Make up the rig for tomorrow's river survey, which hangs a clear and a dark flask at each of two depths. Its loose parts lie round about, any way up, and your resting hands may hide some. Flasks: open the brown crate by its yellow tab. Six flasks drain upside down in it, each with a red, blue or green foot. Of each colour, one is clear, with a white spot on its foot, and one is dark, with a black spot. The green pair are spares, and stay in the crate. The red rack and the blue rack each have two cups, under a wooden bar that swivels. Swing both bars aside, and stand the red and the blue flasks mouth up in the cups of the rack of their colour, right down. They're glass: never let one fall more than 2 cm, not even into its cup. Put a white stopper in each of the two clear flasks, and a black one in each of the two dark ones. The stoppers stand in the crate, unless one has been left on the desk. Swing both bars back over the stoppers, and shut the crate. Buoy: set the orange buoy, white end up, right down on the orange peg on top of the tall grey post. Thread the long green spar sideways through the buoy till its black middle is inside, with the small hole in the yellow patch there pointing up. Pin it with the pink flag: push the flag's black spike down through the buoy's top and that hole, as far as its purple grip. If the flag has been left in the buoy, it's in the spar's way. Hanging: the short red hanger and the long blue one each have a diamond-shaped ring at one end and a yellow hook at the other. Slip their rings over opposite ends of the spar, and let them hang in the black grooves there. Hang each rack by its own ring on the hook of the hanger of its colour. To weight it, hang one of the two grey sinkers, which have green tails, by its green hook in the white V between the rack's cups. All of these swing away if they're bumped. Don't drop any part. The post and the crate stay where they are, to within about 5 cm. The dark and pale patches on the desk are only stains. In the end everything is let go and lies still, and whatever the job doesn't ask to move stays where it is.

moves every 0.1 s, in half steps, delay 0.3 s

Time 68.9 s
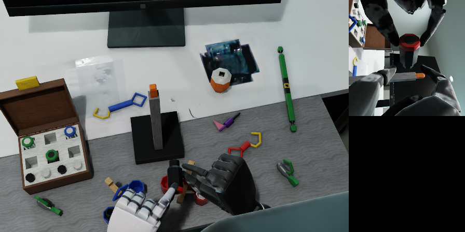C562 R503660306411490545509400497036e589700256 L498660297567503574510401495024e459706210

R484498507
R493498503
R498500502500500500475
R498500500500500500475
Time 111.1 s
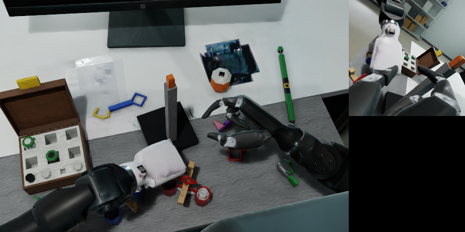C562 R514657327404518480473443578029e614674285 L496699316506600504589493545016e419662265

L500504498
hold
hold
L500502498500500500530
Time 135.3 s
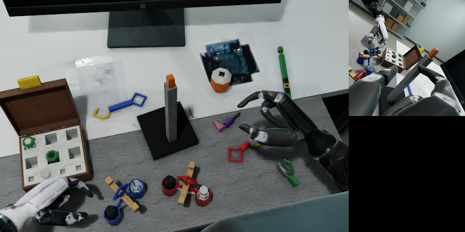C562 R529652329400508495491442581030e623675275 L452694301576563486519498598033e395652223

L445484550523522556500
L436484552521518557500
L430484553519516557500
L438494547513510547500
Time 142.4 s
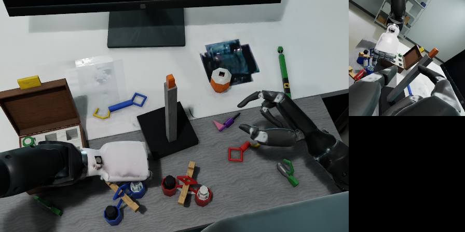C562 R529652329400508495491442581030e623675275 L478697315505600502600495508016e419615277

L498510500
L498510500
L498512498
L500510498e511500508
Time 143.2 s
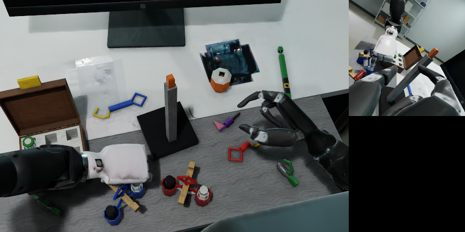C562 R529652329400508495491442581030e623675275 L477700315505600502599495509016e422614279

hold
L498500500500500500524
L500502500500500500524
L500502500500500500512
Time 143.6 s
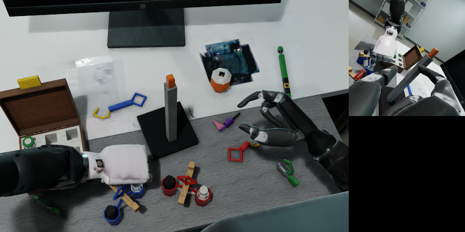C562 R529652329400508495491442581030e623675275 L477700314505600501600495508016e423614280

hold
hold
hold
hold
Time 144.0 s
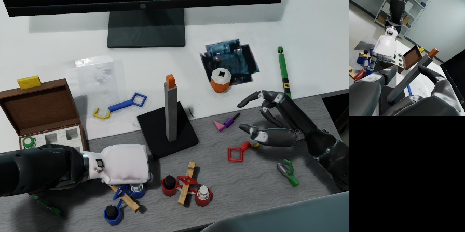C562 R529652329400508495491442581030e623675275 L478700315505600501600495508027e423614280

R491502494512498492500 L497484505
R480506488524496484500 L496466509
R469514481535494477467 L495452515502500498532
R462516476542492472467 L496444518505500497532
R460522476549490467492 L490456520520504490518
R458526475552488466500 L487468524534506482500
R462532478552488466500 L473482523540502484500
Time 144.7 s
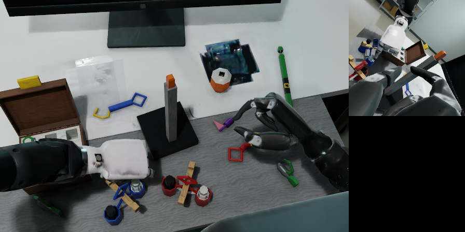C562 R525654326402521496482430569006e622674277 L477695316505600502600495508048e423611279

R465536481554488464500 L462490519537498487500
R470540486554488464500 L441486527540494494500
R474542489552488464500 L427478536546492497500
R478544496552488464500 L412472543546488503500
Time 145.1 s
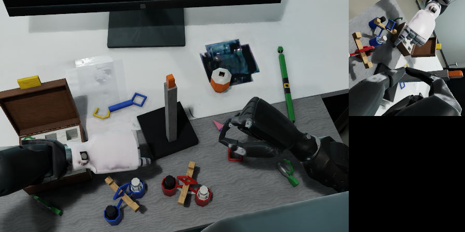C562 R518661321411545502460417539000e620672282 L474689322515596525599485501057e417611274

R482546498554488464500 L403470546543484509500
R488550508554490464500e494458540 L401464547540482512500
R492552511552490464500e494452542 L402460550540480514500
R497552516545490468500 L407454546542480517500e463522452
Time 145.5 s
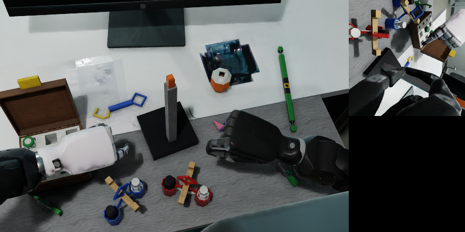C562 R513670319424562517437422503000e618668287 L462684329513583554599484500057e410614267

R500546520537492477500 L410452543543480517500e463530450
R502550513524496484500 L403450537542476513500
R501552504512496490500e494492511 L400456531542474515500
R498532498e497484514 L412466529534478513500
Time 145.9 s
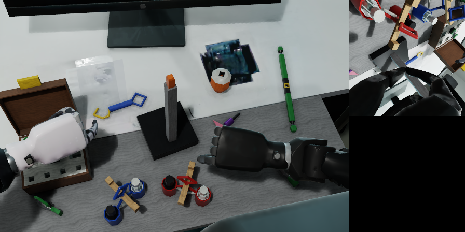C562 R512681321438570535422443476000e617663293 L445675339499564577600493507057e404616260

R500514500 L421478529527480509500
R499496504 L440500533517486507500
R501496504 L458512534508490502500
R502498502 L481514523e505536505
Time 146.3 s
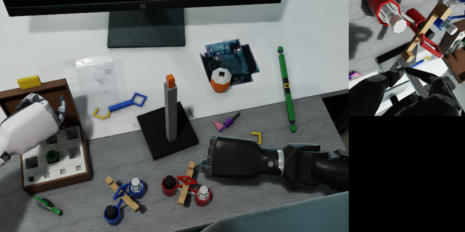C562 R512690321441571539419450470000e616662294 L429666346483540590598499519057e400621254

Re500488508 L502510509e502524500
Re500488508 L502506500
L498506498
hold
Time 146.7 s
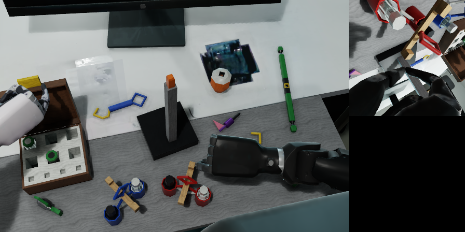C562 R512689322441571539419450469000e616661295 L421665352476533591597500525057e400628254

hold
hold
hold
hold
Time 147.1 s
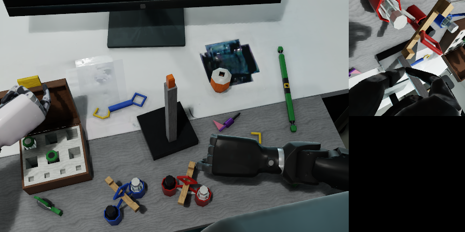C562 R512689322441571540419450469000e616660295 L422666352477534591597500525057e400629253

hold
L498506510
L496508520
L497512524
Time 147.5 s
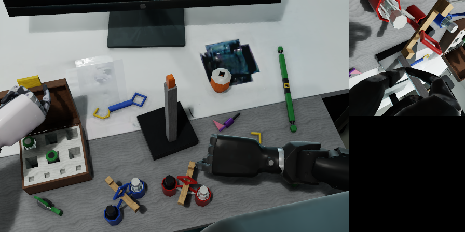C562 R512689322441571540419450469000e616660296 L422666352477534591597500525057e400629254

L499512524e511536515
L499510524e512540511
L496512522
L496512520
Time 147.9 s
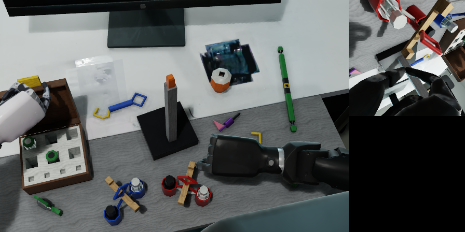C562 R512689322441571540419450469000e616660296 L421668355476534591597501525057e401631256

L498512520
L502504513
L503502507e504516503
L504500501500502498470e500512498
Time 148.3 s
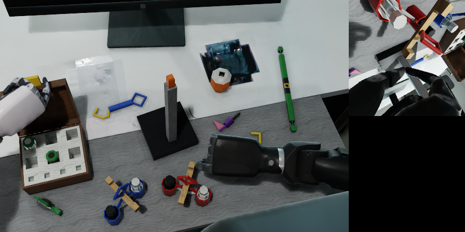C562 R512689322441571540419450469000e616660296 L419670359476534591597500525057e403637258

L502500500500502498470
L502502498500502500486
L504500501500502500494
L504498501500502500494
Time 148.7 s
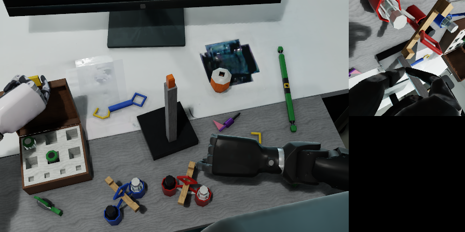C562 R512689322441571540419450469000e616660296 L419670360477534591597500525046e404638259

L502498500500500500494
L504496491498500500504
L504492480496500499500
L509488465492500498500
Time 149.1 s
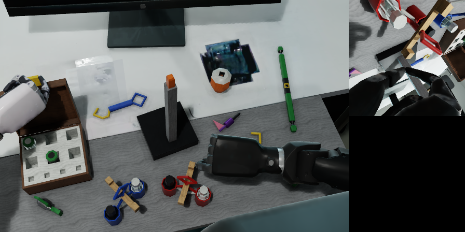C562 R512689322441571540419450469000e616660296 L419670360477534591597500525043e404638259

L511486457490500498500
L518488440486502497500e467482442
L518490430484502497500e466484434
L522500421485502495500
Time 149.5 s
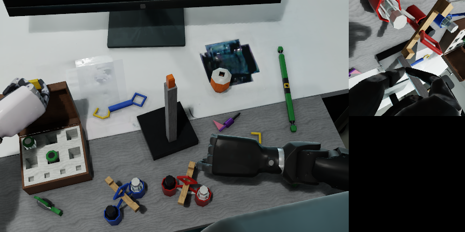C562 R512689322441571540419450469000e616660296 L420669356476537590597500526043e402636255

L520508420485502495490
L520518420482502496490
L520524422482502496490
L519530426482502496490
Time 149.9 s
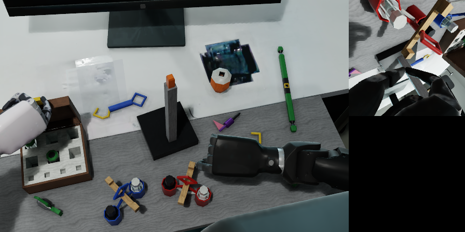C562 R512689322441571540419450469000e616660296 L424668344478546586597500525043e396632244

L519536428482502496490
L518544432482500496490
L517550436482500496490
L518558442483502494490
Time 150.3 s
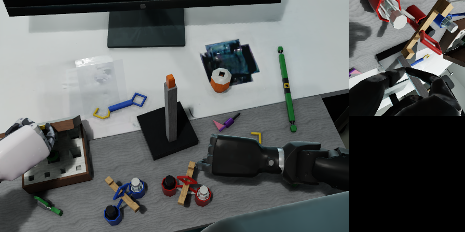C562 R512689322441571540419450469000e616660296 L427673331479556580597499525043e393629236

L519564447483502494490e498522479
L515572454481502494490e499530485
L510580459480502496490
L506576469482500496490
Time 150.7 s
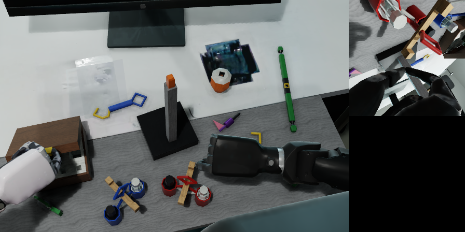C562 R512689322441571540419450469000e616660296 L429681321481564574597499525043e392630231

L509568475482502496490
L505554485486502497490
L504540491490500500490
L503530495494500501490
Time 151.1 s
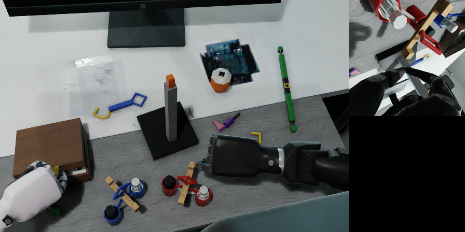C562 R512689322441571540419450469000e616660296 L431693314483572567597499525043e392634229

L503522496
L503516496
L502508498
L502504498
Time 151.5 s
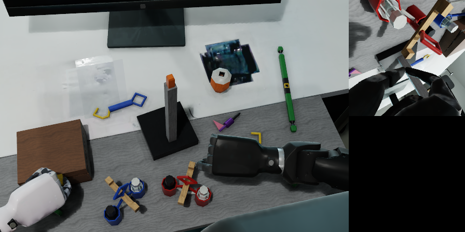C562 R512689322441571540419450469000e616660296 L431699313484576563597499525043e392637230

hold
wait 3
R498514502 L500502500498500500525
R498530502498502500500 L498502500498500500525
R500538502 L502486488498500500513
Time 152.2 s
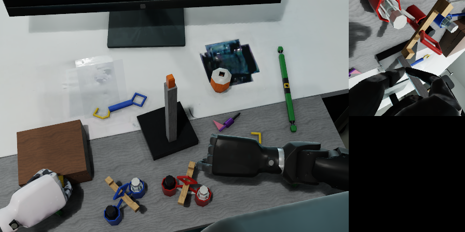C562 R512689322441571540419450469000e616660296 L431701313484576563597500525043e393638231

R499538496 L504466478
R494526499 L506454469
R489512502 L503448466
R481504504 L498444479
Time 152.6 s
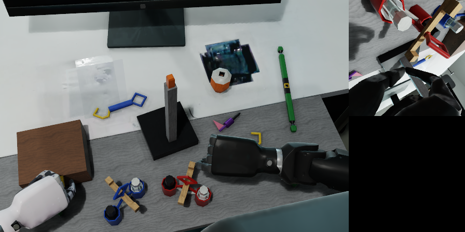C562 R512693323441570540419450470000e615661295 L433700311485577562597500524056e392637230

R476502505e478494518 L495440493
R476502505e478494518 L495458503
R478500508 L495476505
R476498507 L495492503
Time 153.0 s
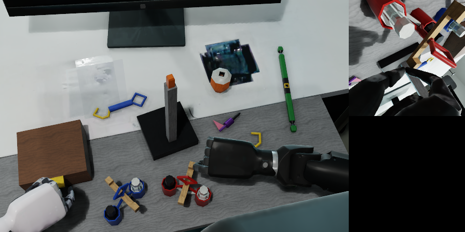C562 R511696323442571540419450471000e613663295 L434693305485578561597500523056e391631225

R477500503 L496494501
R476498499 L496494501
R478500500 L496494501
R478500498 L496496501
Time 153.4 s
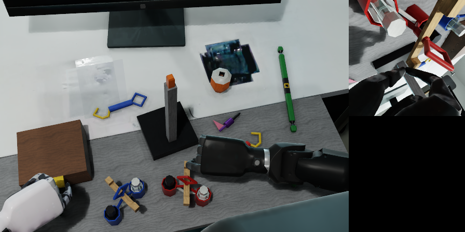C562 R507696324442571540419450470000e610662298 L434689306485577562597500523056e391628224

R478502496
R479500494
R479500492
R482500490
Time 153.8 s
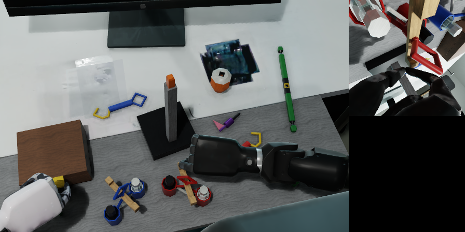C562 R503695324441570540419450470000e607663299 L434688306485577562597500524056e391628224

R482502488
R484502489
R484502487
R484502487
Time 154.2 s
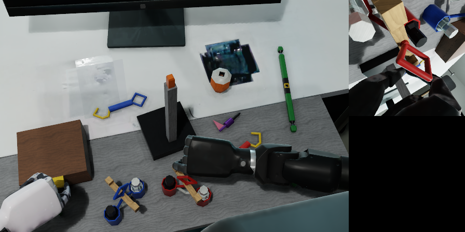C562 R500695324442571540419450471000e604664299 L434688306485577562597500524056e391628224

R485504485
R484502487
R482500488
R487500493
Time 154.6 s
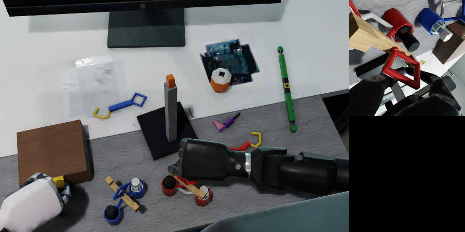C562 R498695322442571540419449471000e602665300 L434688306485577562597500524056e391628224

R493502494
R501498504
R504492511
R504472511
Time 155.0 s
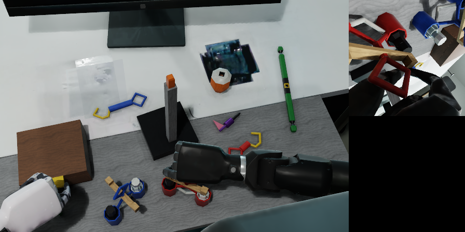C562 R495695320442571539419449471000e601666300 L434688306485577562597500524057e391628224

R504452509
R503462507
R501480504
hold
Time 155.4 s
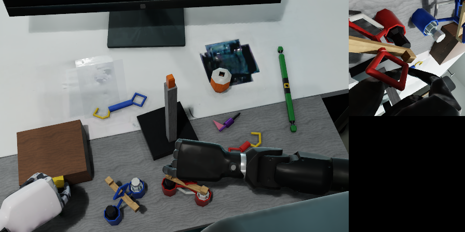C562 R496693321442571539419449471000e601665300 L434688306485577562597500524057e391628224

hold
hold
hold
hold
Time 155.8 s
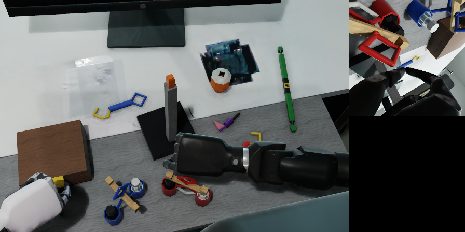C562 R496689322441570540419449470000e602663302 L434688306485577562597500524057e391628224

hold
R513492507500512500500 L517498507495494493460
R528482512500526502500 L534496513490486488460
R548472526495540503540 L554494517482482478462
R565478533492548500540 L569496514477480471484
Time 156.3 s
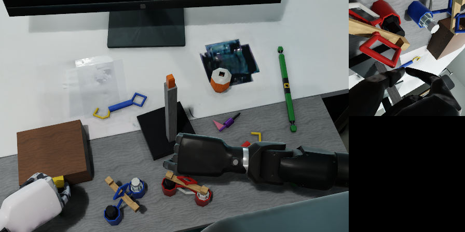C562 R496689322442571541418450471000e602663301 L433688306484578561597499525049e391628224

R571486553489552496540 L574494517472480468500
R570496567483554493538e510532471 L578490516468482465500
R562502586481552494528e490538478 L576482517471492470500
R552506596480550498513 L571480514476502477500
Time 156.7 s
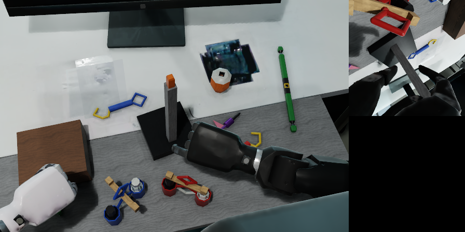C562 R505684329456573553413450496036e606664299 L441688308489588546590490542000e391630229

R544512605478546500500 L549504510486506487500
R541508612477544502500e455514511 L531526506495506495500
R539500618479544504500e444516513 L514526501
R534506613474542507500 L507516495
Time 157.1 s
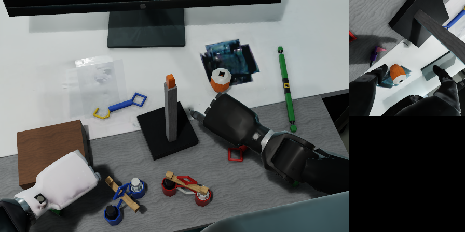C562 R518685345479582554416457533066e606668296 L454686310504596527585482550000e393632237

R527518608469540512500 L502506498
R527520609468540516500 L502504500
R517530589470532516500e426494522 L502504500
R507538569473526515500e427496518 L502504500
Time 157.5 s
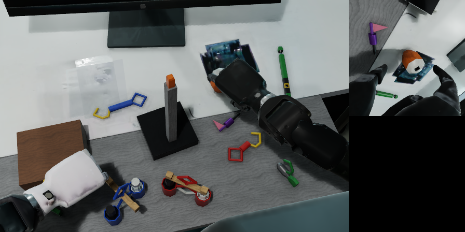C562 R527688367492590542432464563066e597669299 L457689310506597525585482549000e394635239

R492548539479516512500
R487550524488508508500
R488530510495504505500
R491512502
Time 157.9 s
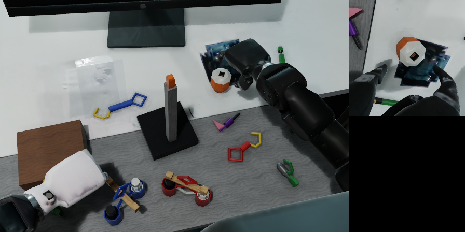C562 R532695383491596525450474583066e586667303 L457689310506597525585482549000e394635240

R494500501
R498498502
hold
hold
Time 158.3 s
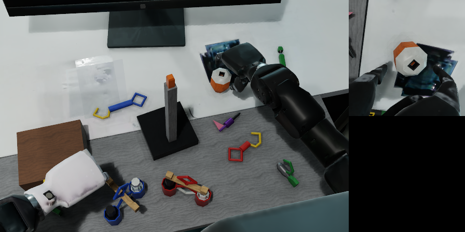C562 R531700385489597521453476585067e582667304 L457690310506597525585482549000e395635240

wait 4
L500508498
L502516498500498500500
L502522498
L502522498
L500526498
L500530500
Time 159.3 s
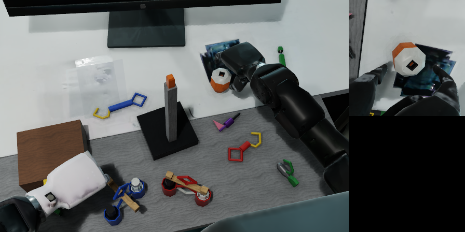C562 R530700385488597522453475585067e582667304 L457691310506597525586482548000e395636240

L501520504
L506508509
L511498518
L514496523
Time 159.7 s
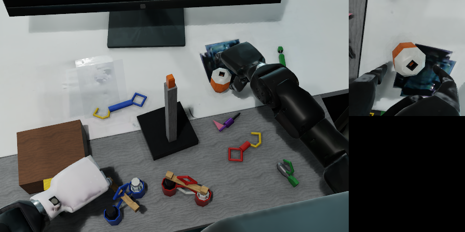C562 R530700385488597522453475585067e582667304 L458696310506597525586482548000e395639240

L513494525
L514494523
L514496519
L515496517
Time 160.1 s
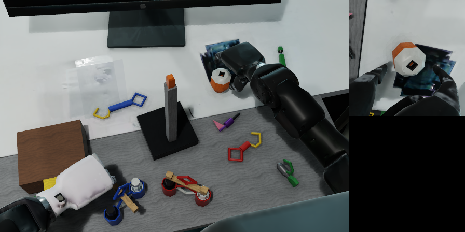C562 R530700385488597522453475585067e582667304 L460697312507597524586482548000e397641243

L517496516
L518496514
L518494512
L520494510
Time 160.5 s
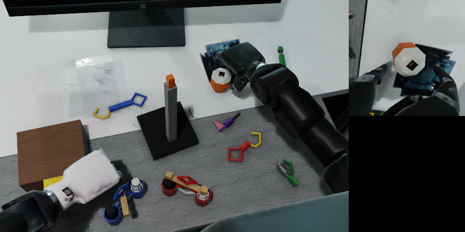C562 R530700385488597522453475585067e582667304 L463697314506597525586482548000e398642246

L521496508
L521494506
L520494504
L518494504
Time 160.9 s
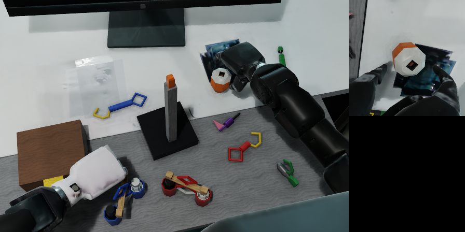C562 R530700385488597522453475585067e582667304 L466698316506597525585483549000e400643249

L518496502
L518496500
L518498500
L516498499
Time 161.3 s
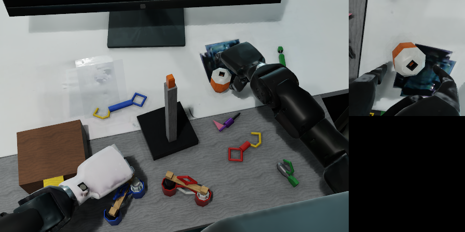C562 R530700385488597522453475585067e582667304 L469697316506597525585482549000e401644251

L510498500
L504496501
L494492507
L487488512
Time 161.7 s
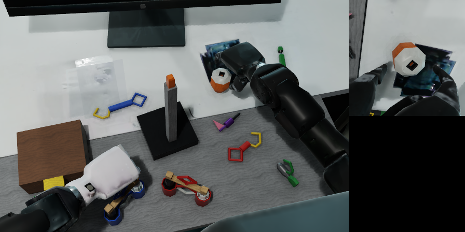C562 R530700385488597522453475585067e582667304 L472697316506597525585482549000e402645252

L488466510e493486494
L490446508e491478494
L492456509
L495478505
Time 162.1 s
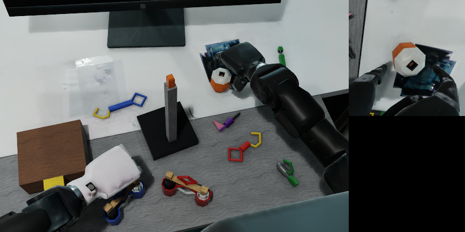C562 R530700385488597522453475585067e582667304 L473696316507597524586482549000e402645252

L496494501
L496498499
hold
hold
